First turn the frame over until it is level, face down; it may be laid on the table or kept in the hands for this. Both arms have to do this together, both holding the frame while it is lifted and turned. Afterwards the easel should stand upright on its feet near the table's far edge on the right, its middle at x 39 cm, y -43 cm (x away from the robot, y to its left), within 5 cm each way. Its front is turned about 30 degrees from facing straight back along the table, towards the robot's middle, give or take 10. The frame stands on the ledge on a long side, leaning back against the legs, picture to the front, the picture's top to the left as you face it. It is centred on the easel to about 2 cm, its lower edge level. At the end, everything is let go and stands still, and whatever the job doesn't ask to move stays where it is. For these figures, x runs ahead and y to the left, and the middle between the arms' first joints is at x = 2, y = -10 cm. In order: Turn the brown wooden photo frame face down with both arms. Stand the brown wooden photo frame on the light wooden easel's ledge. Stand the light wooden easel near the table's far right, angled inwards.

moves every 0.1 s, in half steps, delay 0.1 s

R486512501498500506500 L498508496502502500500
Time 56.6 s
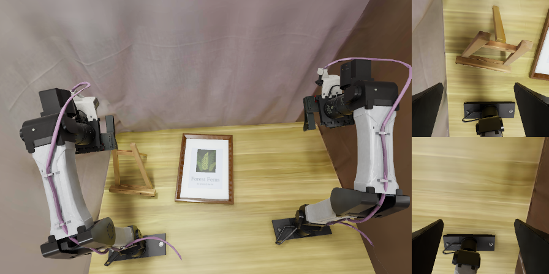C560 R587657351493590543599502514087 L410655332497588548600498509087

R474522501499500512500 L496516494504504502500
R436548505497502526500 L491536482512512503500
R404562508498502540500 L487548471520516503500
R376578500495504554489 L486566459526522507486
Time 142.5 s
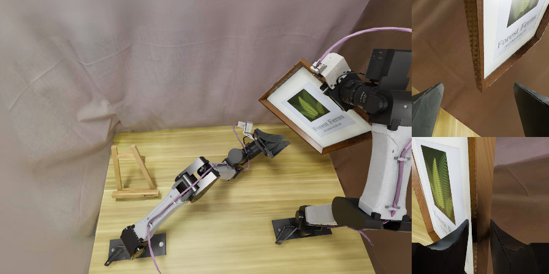C560 R590626362490561578563442553024 L571686358577447536486431429086

R506504496498506500490 L394442539491472524500
R516504493498514498490 L364424536494468534494
R528502493496520494490 L345412529496466540494
R538502490494528490490 L330414510498468544494
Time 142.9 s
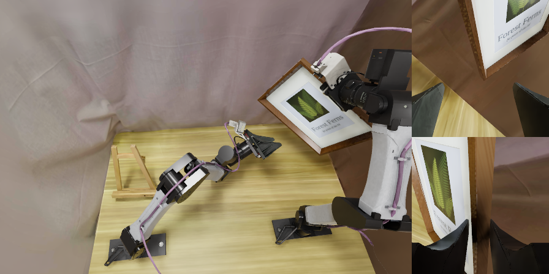C560 R590627362491562578565444552024 L556683355585470542508427432081

R546500492493532488490 L322418494500470544500
R550494498497536486490 L317432484502470542500
R550496498495536486490 L317444478504472538500
R550496494493538484490 L315458477504470536495
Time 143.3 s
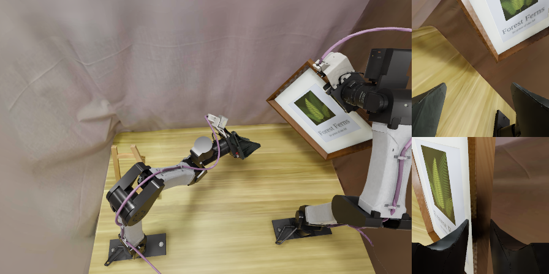C560 R595628360503565576568443546024 L534675348588493547529431434079

R552496494495538484490 L315468475504470534495
R554494496495538484490 L315474473505468532495
R554492494495538484490 L315478473507466532500
R554492494495540482490 L317484472511464530500
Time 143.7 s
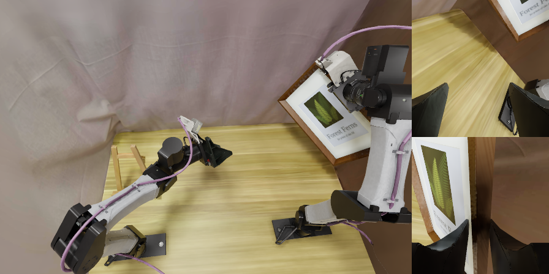C560 R601628358517568572572442538024 L507670338584511552548439437074

R556494493495540482490 L317490472511462530500
R554494492495538482490 L318500470513458531495
R550492492495536484490 L318506468514456533495
R542490492497530484490 L320518468516452535495
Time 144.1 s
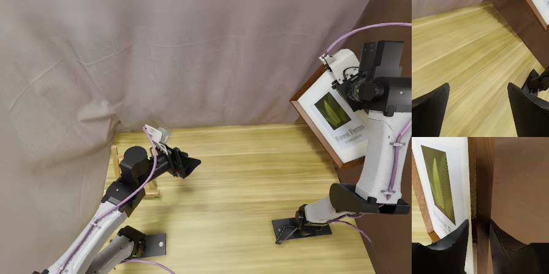C560 R606628358531569565574439529024 L479667329574522563565452441070

R538490492499524486490 L320526468518450539500
R530492493499518488490 L328536470518446543500
R524492495499514488490 L335548472516446545500
R520492497500512490490 L341558477514446547494
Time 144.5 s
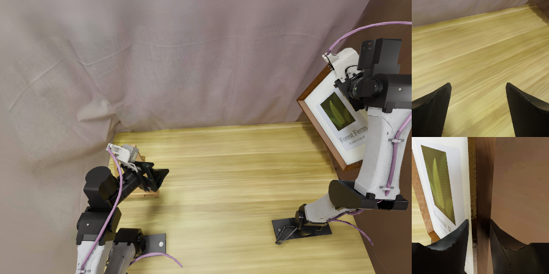C560 R609628357537569563575438524024 L452669322553526581584471454067

R520492497498510490490 L345566481512446549494
R520492497498510490490 L349576481506450550494
R518494497498510490490 L349584479504450548500
R516496497498508490490 L365584478500456542500
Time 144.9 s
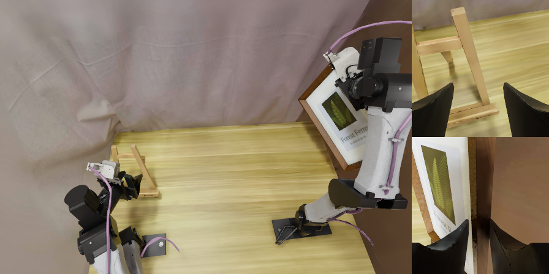C560 R610627357539568562574437522024 L427677320520528594598497480060

R512496497500506494490 L385580477498464536500
R508498498 L415562484497474526495
L437552489495478516495
L461538490492482506500
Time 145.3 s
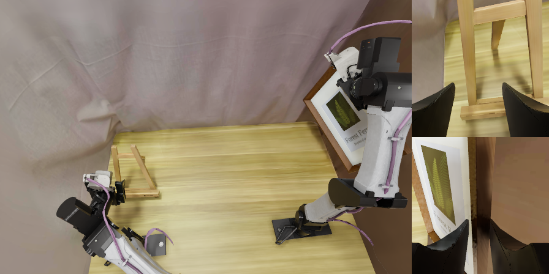C560 R611627356543567560573435520024 L411686318502527596598517493056

L469534487492480498500
L471530487492478494500
L473530487492478492500
L473528487492478490500
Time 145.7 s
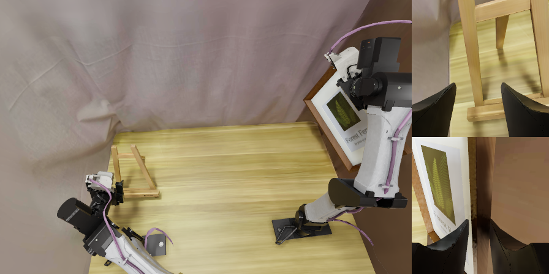C560 R611627356544567560573435520024 L410687319502527596597521492055

L473528485492478490500
L475524487492478492500
L482516491494484494500
L488510493496488496500
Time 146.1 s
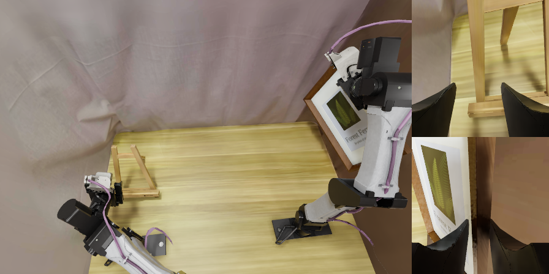C560 R611627356544567560573434520024 L408690318497529596598519497055

L494504496498494498500
L498502498
hold
hold
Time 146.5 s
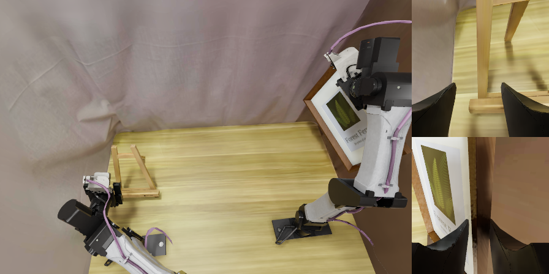C560 R611627357544567560573435520024 L406691317494530595598518501055

hold
hold
L502508510500504498500
L503516520
L504524540500508496500
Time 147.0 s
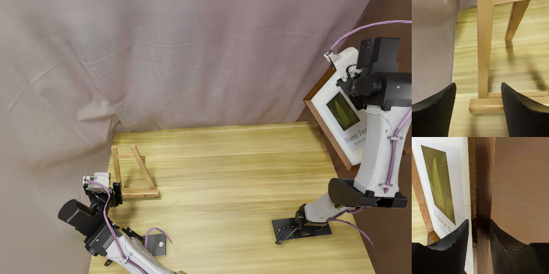C560 R611627357543567560573435520024 L406691318494530595598518501055

L505532556496508492500
L501538562493502488500
L497540560492496490500
L494532544494492492500
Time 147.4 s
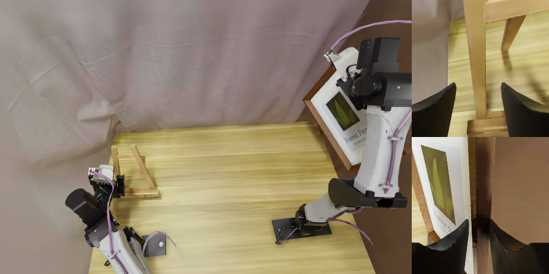C560 R611627356543567560573435520024 L407695329501528596598518494055

L493526530494492492500
L495516516496494496475
L498508510496496498475
L500504506498498498485
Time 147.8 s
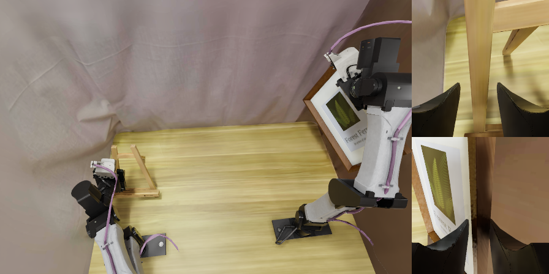C560 R611627356543567560573435520024 L406698332498531595599516497038

L500502506
L502500504
L502500504
L502498504500502502470
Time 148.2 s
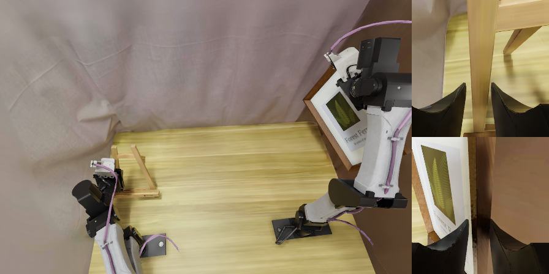C560 R611627356543567560573435520024 L406698332498531595599515498030

L502498504500502500470
L502498502500502500483
L502496502500502500483
L502496502500502500483
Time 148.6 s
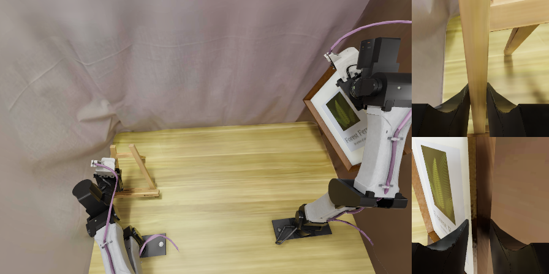C560 R611627356543567560573435520024 L406698332498532595599515497018

L502496502
hold
hold
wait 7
L502482500
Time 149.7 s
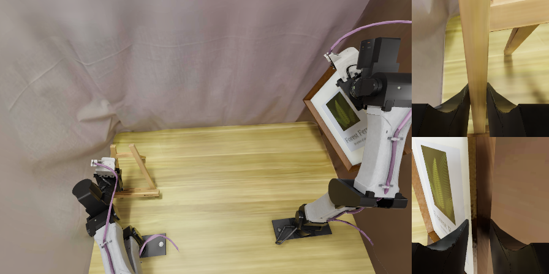C560 R611627356543567560573435520024 L406698332498532595599515497018

L502466502
L524444507
L543424514506500506490
L563432521510494506490
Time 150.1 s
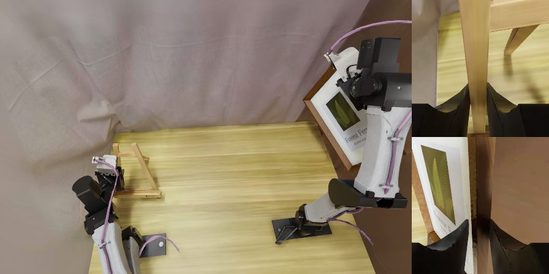C560 R611627356543567560573435520024 L411696333503536593599513492018

L569448525510486504490
L575474525506482500490
L571480527506476500490
L582478538506474500490
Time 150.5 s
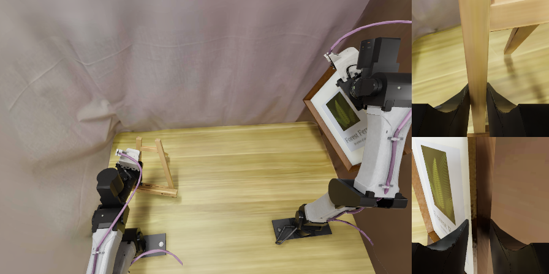C560 R611627356543567560573435520024 L432690336515534593597515479018

L594478544506474498490
L604478549508476498490
L610476551510480496490
L615474555510486494490
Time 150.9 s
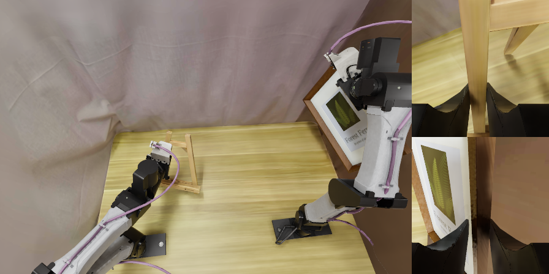C560 R611627356543567560573435520024 L460691344519537591595518474018

L621476554510492494490
L631470558512496491490
L639472556510500492490
L641476556508504494490
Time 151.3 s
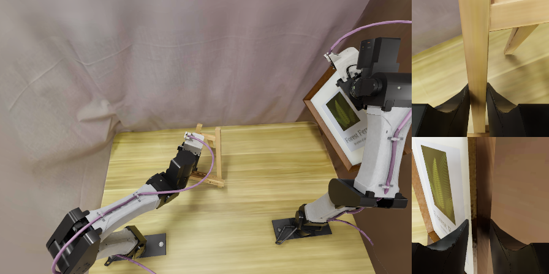C560 R611627356543567560573435520024 L482691351524536590593518468018

L643474555508506492490
L647474557508506492490
L651474555508508492490
L653476553506508492490
